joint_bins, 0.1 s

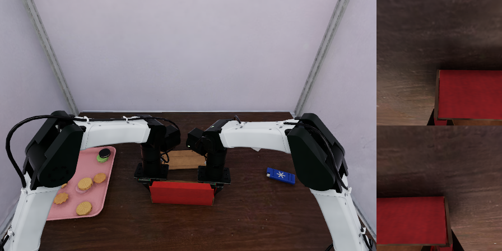R joints 49 126 98 -66 -9 53, 244 -80 32, -17 5 -98, -7 -100 -4, 16. L joints -45 126 98 -72 7 -42, 252 116 37, -20 3 -98, -5 -100 -2, 8. Camera -161 -2 665, 77 0 -64, 0 -100 0

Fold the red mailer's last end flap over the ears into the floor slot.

128 128 128 128 127 127 0 128 128 128 128 128 128 0
